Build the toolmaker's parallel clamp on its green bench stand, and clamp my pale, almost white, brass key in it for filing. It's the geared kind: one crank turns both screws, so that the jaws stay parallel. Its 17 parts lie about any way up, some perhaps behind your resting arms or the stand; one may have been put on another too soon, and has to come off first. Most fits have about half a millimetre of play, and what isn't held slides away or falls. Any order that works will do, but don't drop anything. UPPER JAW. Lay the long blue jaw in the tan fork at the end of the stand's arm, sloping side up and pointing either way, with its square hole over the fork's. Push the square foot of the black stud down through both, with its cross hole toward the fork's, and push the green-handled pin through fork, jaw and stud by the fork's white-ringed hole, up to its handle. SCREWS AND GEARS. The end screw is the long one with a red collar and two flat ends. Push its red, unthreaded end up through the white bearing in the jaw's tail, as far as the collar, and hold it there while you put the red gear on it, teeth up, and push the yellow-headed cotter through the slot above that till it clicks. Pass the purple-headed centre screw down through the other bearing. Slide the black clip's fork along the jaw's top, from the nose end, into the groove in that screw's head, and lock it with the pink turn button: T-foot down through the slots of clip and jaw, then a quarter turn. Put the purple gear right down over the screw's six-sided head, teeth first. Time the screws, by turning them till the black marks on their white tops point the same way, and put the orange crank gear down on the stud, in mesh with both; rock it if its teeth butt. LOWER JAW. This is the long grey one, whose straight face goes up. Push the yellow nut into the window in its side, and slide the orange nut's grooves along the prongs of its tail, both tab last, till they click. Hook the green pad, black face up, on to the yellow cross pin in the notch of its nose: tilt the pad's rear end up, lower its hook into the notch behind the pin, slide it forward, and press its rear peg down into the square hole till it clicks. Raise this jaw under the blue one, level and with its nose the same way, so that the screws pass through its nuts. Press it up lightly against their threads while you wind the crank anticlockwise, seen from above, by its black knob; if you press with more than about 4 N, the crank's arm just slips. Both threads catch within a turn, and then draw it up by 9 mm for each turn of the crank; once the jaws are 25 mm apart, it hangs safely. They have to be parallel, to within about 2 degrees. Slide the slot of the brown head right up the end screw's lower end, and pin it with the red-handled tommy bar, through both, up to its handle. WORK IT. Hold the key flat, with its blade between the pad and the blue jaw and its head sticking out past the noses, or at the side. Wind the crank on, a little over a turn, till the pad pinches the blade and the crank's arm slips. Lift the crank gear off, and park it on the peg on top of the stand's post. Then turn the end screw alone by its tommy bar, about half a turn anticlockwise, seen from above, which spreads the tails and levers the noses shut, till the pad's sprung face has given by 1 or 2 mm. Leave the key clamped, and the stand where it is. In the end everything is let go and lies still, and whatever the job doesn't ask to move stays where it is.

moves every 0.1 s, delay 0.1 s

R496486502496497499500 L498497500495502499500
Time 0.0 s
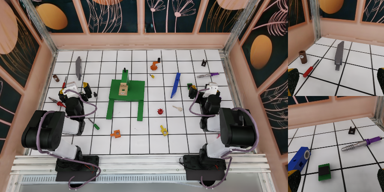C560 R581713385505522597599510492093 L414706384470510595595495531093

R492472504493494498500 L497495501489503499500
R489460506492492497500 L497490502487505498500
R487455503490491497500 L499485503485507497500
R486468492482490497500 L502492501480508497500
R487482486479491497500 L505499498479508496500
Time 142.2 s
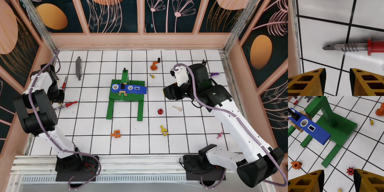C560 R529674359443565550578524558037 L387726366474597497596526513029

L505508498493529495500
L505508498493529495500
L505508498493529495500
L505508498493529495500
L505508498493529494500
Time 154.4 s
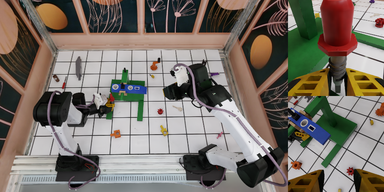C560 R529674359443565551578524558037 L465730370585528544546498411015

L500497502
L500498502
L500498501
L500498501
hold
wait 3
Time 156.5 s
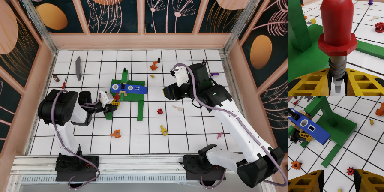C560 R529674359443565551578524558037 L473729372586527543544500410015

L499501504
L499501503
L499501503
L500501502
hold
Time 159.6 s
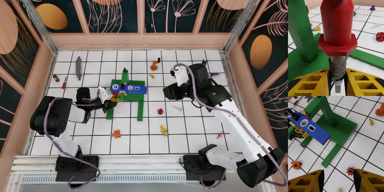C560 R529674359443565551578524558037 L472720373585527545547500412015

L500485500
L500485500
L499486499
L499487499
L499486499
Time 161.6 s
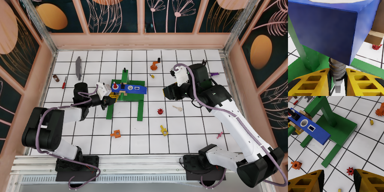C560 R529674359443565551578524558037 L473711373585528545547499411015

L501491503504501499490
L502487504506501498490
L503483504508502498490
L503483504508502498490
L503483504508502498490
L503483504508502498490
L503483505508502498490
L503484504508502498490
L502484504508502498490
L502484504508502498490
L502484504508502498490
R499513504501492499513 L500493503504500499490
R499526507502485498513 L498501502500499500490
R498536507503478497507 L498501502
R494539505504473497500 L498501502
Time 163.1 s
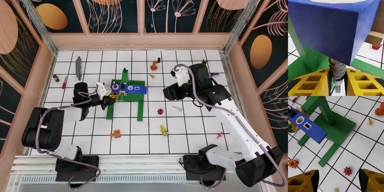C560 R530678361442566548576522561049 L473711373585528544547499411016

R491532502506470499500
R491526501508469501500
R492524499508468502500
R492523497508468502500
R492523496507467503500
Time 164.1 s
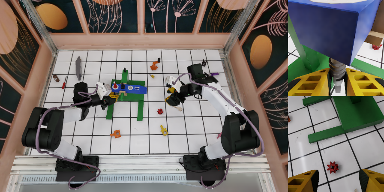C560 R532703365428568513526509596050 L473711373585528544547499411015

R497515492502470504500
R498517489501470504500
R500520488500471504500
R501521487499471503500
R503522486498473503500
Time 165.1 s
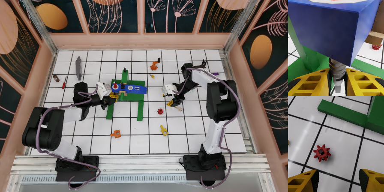C560 R534722368432570479465494594050 L473711373585527544546499411016

R506507484492491500500
R505507485492492500500
R505507484491493499500
R506507484491494499500
R505505484490495499500
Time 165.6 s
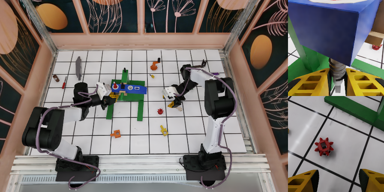C560 R536726368435572474455492589050 L473711373585527544546500411016

R504502483490496500500
R503500484489498500500
R503498483489499500500
R503498484488500500500
R503498484488500500500
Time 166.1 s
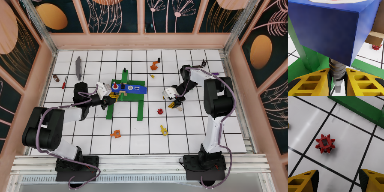C560 R536728368436572473452490587050 L473711373585527544546500411016

R503498483488500500500
R502498484489500500500
R501496485491500500500
R500496488492500500500
R499496492494500500500
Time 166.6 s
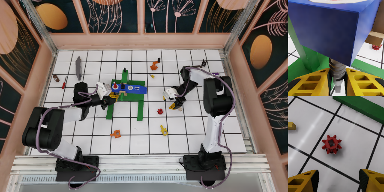C560 R537728366437571468452496588050 L473711373585527544546500411016

R499497495496500501500
R499498496
R499499498
hold
hold
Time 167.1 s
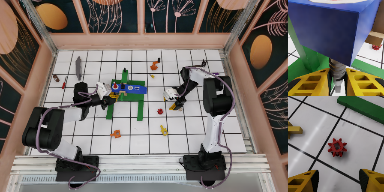C560 R537727364437570465452500587050 L473711373585527544546500411016

hold
hold
hold
R494505496500500500513
R487510492500500500513
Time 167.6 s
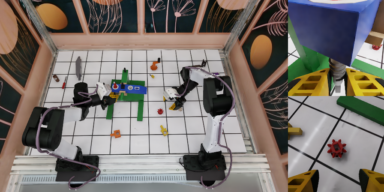C560 R537727364437569465452500588053 L473711373585527544546500411016

R483515489501500500506
R480518489
R483512495503500500500
R487507502505501500500
R490505505505501501500
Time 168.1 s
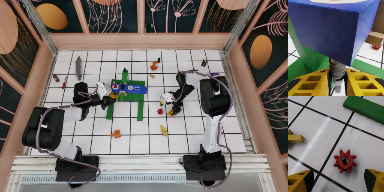C560 R533731359437568462451503587062 L473711373585527544546500411016

R489508501504501500500
R488509499504501500500
R488510498503500500500
R488508499504500501500
R489508501504501501500
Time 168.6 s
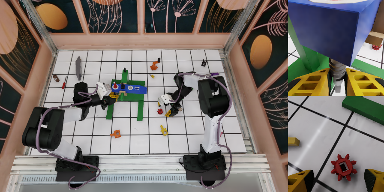C560 R531734359437568463451502587062 L473711373585527544546500411016

R489509499503501501500
R489509500503501500500
R489508500503501500500
R491507500
R493506500
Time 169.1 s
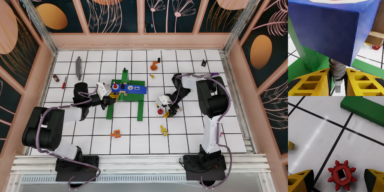C560 R529736358437569464451501587062 L473711373585527544546500411016

R494504501
R495504501
R495503501
R495502501
R497501502
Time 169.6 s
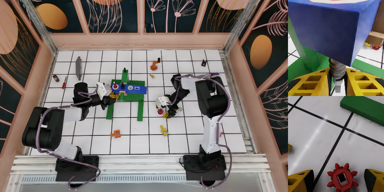C560 R528737358437569464452501588062 L473711373585527544546500411016

R498500502
R500499502
R500498501
R500498500
R500498500
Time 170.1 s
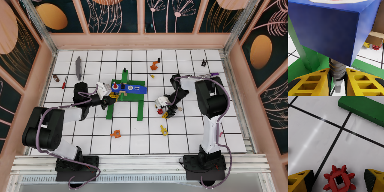C560 R527737358437569466452500588062 L473711373585527544546500411016

R500498500
R500498500
R500498500
R500498500
R500498500
R500498500
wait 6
R500500500500499500460
R500500500500499500460 L500500499
R500500500500499500460
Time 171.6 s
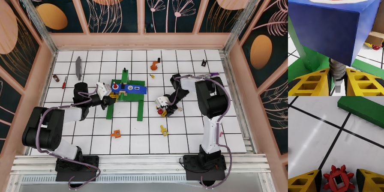C560 R527737358437569466452499588038 L473711373585527544546500411015

R500500500500500500468
R500500500500500500469
R500500500500500500469
R500485499 L501500499
R500470499 L502500498
R500457499 L502500498
R499449501499501500490 L502500498
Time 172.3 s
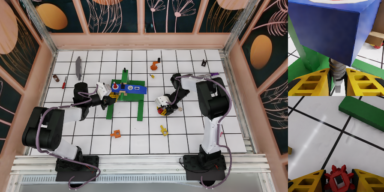C560 R527733358437569466452499588032 L473711373585527544546500411015

R499449500497502499490 L502500498
R500452497495503499490 L502500498
R499453496494505498490 L502500498
R497451496494506498490 L501500498
R496450497494506498490
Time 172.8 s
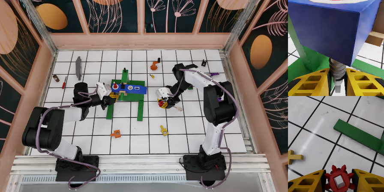C560 R526715360436570469454497589032 L473711373585527544546499411015

R493450498495507498490
R491451499495507498490
R489453499495507498490
R485454501496508499490
R483456503497509499490
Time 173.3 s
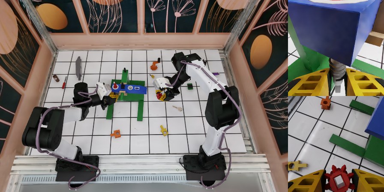C560 R522697361435570472459498591032 L473711373585527544546499411015

R481457504498509499490
R476460507499509499490
R473463509499509499490
R472470511498510499490
R468479514497510498490
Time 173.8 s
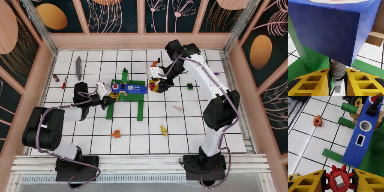C560 R512679363431570479465493593032 L473711373585527544546499411015

R465489518496511497490
R463495520496511497490
R461498521497512497490
R459498522499512498490
R458499524500512499490
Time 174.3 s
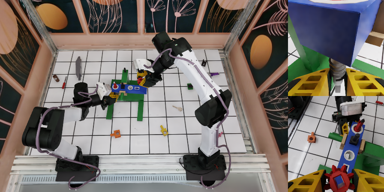C560 R498670364429568482472496596032 L473711373585527544546499411015

R459502524501512499490
R460505525502513499490
R460506525502512500490
R460506525503512501490
R470505526504510501490
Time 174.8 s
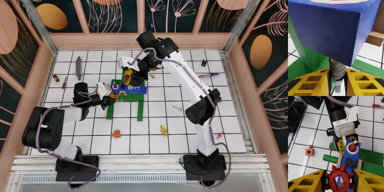C560 R484669364429568484480501598032 L473711373585527544546499411015

R473509525504510501490
R475511524505509501490
R475512523505508501490
R475515522504507501490
R477517523504507501490
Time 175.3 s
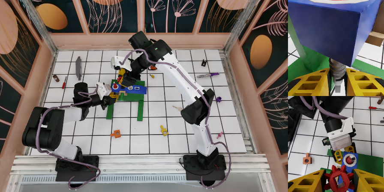C560 R477669364428568487485503599032 L473711373585527544546499411015

R478516524505507501490
R479516523505506501490
R482515522505505500490
R482517522504505500490
R481517522504506500490
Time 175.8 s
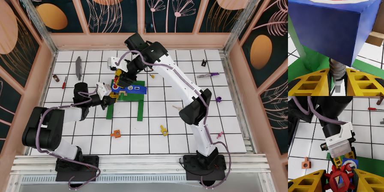C560 R474671365428568488487504599032 L473711373585527544546499411015

R481513522505506501490
R483510521506505502490
R485510522506505501490
R487510522506505501490
R488511522505504501490
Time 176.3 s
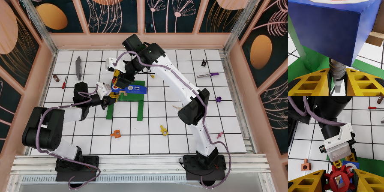C560 R472672365428568489489505599032 L473711373585527544546499411015

R488510521505504501490
R488510521506504501490
R489507519506504501490
R491500515506502503490
R494495509504501503490
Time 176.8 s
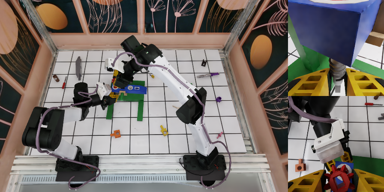C560 R470676368429570492492503600032 L473711373585527545547499411015

R496495505503500503490
R498496503
R499497501
hold
hold
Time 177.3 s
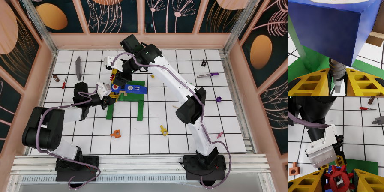C560 R469675370427568495493500600032 L473711373585527545547499411015

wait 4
R501501501 L501500498
R502503504498500501490 L501500498
R502504506 L500500497
R502504505 L500500497
R501504503 L501500497
R501502503 L501500497
R502502503 L500500498
R502502503 L500501498
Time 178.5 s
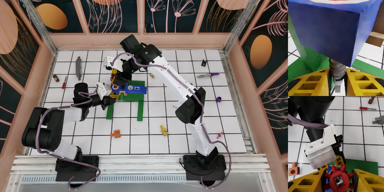C560 R468676371427568495493500600032 L473711373585528545548499412015

R502502502 L500501498
R501502502
R500502500 L500500498
R499503499 L500500498
R499502499 L501500498
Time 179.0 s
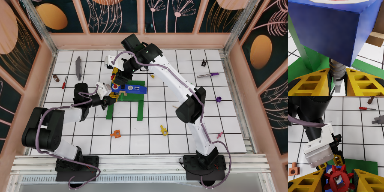C560 R469676371426567494493501600032 L473711373585528546548499412015

L501500498
L501500498
hold
L501501498
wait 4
R499501497
R499500494500501500490 L500500498
R498499492
R500495492501502500490
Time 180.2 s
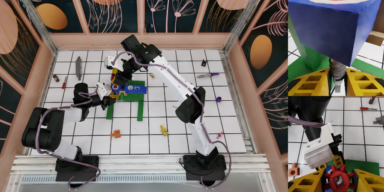C560 R468677371426567493492502600032 L473711373584528546548499412015

R501495492501503499490
R501495492501503499490
R501495492
R501495492
R502495492501502497490
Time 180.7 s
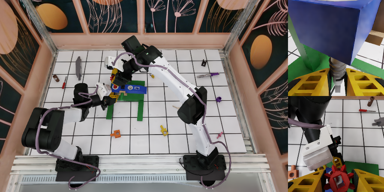C560 R468677371424565494493501600032 L472711373584528546548499412015

R503496492501501497490
R503496494
R505496496
R506497498
R506497498
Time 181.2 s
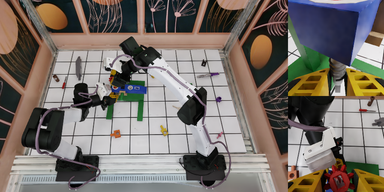C560 R467677370426567496494499600032 L473711373584528546548499412015

R505497499
R503497500
R501496501
R500495502
R500495502
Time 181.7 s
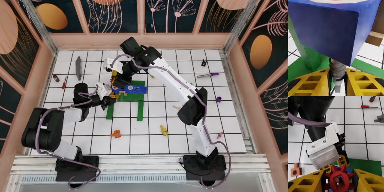C560 R468677369427568495494501600032 L473711373584528546548500412015

R499495502
R499495502
R499495502
R499496502
R498496501
R498496501
R498496501
R499496501
R498496501
R498497501
R498497500
R499500500
hold
